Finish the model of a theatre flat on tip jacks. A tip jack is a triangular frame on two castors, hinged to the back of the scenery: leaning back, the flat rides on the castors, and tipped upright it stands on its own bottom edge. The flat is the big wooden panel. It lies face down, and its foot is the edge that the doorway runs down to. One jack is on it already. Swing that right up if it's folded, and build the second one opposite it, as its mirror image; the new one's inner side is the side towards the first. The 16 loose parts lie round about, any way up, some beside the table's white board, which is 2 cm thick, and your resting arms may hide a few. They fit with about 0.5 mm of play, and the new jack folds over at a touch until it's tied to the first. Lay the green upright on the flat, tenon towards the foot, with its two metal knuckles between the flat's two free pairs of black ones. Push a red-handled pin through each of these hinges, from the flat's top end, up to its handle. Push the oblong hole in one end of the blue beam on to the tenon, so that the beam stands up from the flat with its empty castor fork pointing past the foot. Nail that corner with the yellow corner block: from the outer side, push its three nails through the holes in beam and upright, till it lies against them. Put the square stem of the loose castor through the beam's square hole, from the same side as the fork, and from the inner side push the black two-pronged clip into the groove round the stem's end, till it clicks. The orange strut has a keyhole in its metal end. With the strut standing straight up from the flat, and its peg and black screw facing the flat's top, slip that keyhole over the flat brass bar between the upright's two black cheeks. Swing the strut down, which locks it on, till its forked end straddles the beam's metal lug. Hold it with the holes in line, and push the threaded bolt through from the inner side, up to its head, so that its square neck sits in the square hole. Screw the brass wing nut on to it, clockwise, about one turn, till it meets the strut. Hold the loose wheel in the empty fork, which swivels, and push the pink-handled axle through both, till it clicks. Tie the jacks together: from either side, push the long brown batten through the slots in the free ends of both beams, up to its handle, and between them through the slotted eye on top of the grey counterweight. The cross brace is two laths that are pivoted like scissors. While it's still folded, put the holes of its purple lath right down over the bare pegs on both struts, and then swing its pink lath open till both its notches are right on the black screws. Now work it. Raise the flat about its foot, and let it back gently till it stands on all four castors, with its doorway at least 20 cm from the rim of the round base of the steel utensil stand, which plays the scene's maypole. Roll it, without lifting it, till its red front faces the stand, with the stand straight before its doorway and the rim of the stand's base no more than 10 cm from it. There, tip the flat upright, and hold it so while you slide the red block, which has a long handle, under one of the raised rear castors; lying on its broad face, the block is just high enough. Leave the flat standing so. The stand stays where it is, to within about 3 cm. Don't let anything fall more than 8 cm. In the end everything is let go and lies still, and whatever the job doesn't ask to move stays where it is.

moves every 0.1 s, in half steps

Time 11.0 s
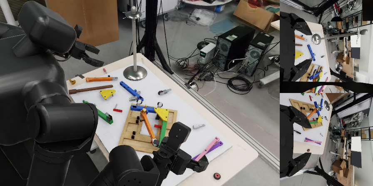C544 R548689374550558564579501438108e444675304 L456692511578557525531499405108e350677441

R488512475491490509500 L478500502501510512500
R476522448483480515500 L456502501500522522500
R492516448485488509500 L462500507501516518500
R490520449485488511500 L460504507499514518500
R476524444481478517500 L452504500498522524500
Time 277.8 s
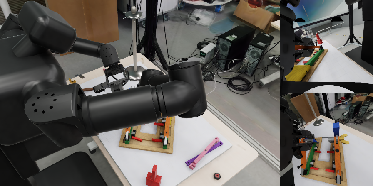C544 R505711450490583555482553417018e530600354 L487723434532544416512586550014e403655498

R480496502502496504490
R482496501500496504490
R484496501
R486496501
R488496501
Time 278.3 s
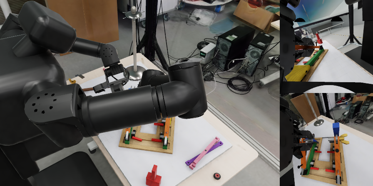C544 R505711450489583555482553417018e530600353 L487723434532544416512586550014e403655498

R490496501
R492496499
R492496499
R494498498
R498498498
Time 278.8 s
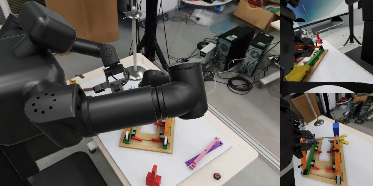C544 R505711450488582556483553417018e530600352 L487723434532544416512586550014e403655498

R500500498
R500500498
R502500498
R504500498
R506500496
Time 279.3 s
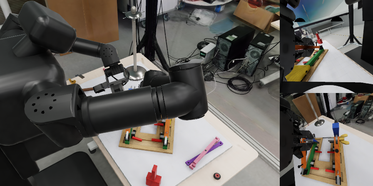C544 R505711450487582556483553417018e530600352 L487723434532544416512586550014e403655498

R508500495
R508500497502500500490
R508502499
R508502501
R506500502
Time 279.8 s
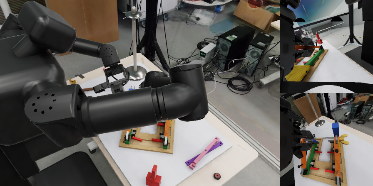C544 R505711450486581556483554418018e530600351 L488723433532544416512586550014e403655498

R506498502
R504496502494502500490
R504498500492502501490
R502496500
R502498498
R500500498502500498490
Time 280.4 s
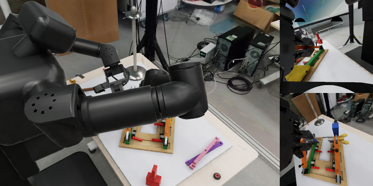C544 R505711450486583554483552416018e530600352 L488723433532544416512586550014e403655498

R500500500
R500500502
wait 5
R498498502
R496498502
R494496502
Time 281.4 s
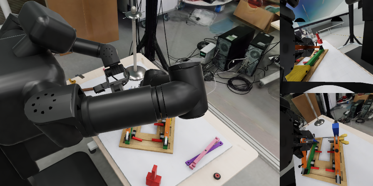C544 R505711450487583555483552417018e530600352 L488723433532544416512586550014e403655498

R490498503
R488498501
R486498501
R484500503
R484500503
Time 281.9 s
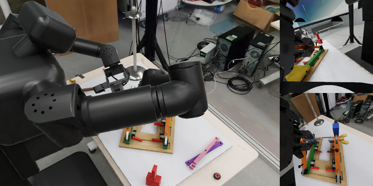C544 R505711450488583555483552417018e530600353 L488723433532544416512586550014e403655498

R482500505
R478498506
R476496506
R474496506
R472494506504496504490
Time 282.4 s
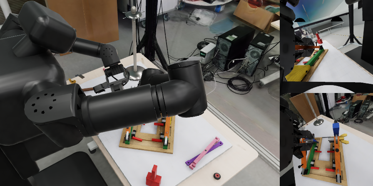C544 R505711450489583554482552417018e530600354 L488723433532544416512586550014e403655498

R470494506504496504490
R470494504502496504490
R468496504502496504490
R466496507502496504490
R466496507502494504490
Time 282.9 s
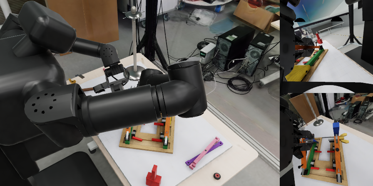C544 R505711450490583555482553417018e530600354 L488723434532544416512586550014e403655498

R466496507502494504490
R466494505502494506490
R466494505500494506490
R466494505500494506490
R466494505502494504490
R466494505502494504490
R466494505502494506490
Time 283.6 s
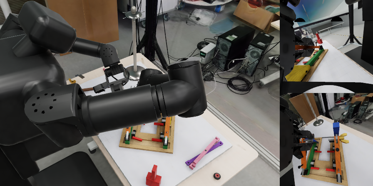C544 R505711450491583555482553417018e530600354 L487723434532544416512586550014e403655498

R466494505502494506490
R466494505502494506490
R468494504502494506490
R468494504502494506490
R468494504500494504490
R470494504500494504490
R472494504502494506490
R474494504502494506490
R476496504502494504490
R478496502502494504490
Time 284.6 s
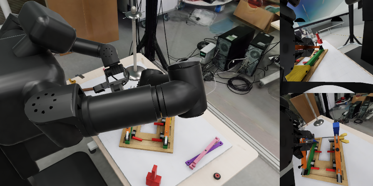C544 R505711450490583555482553417018e530600353 L487723434532544416512586550014e403655498

R480496502502496504490
R482496501
R484496501
R486496499
R488496499
R490496499
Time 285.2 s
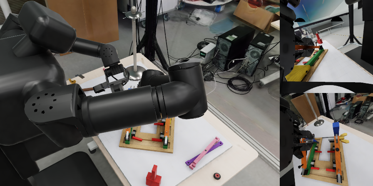C544 R505711450489582556482553417018e530600353 L487723434532544416512586550014e403655498

R492498499
R494498498
R496498498
R496498498
R498498498
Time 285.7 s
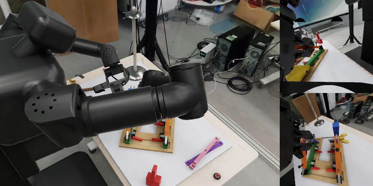C544 R505711450488582556482554417018e530600352 L487723434532544416512586550014e403655498

R500498498
R502498496
R504498496
R506498496
R508500495
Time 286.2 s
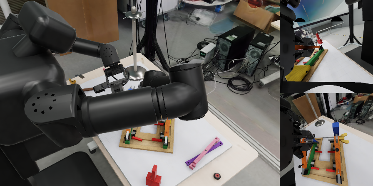C544 R505711450487582556483554417018e530600352 L487723433532544416512586550014e403655498

R510500495
R510500497502500498490
R508502499504500498490
R508500501
R508498501498502500490
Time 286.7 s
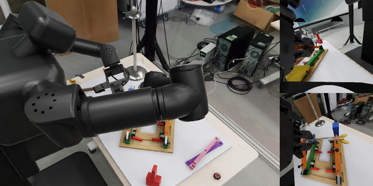C544 R505711450486581557483555418018e530600351 L488723433532544416512586550014e403655498

R506498500496502500490
R506496500492500501490
R504496500494500500490
R502496498496502500490
R502498498500502498490
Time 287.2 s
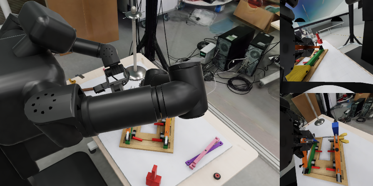C544 R505711450486583554482551416018e530600352 L488723433532544416512586550014e403655498

R500498500504500498490
hold
R502500502
hold
hold
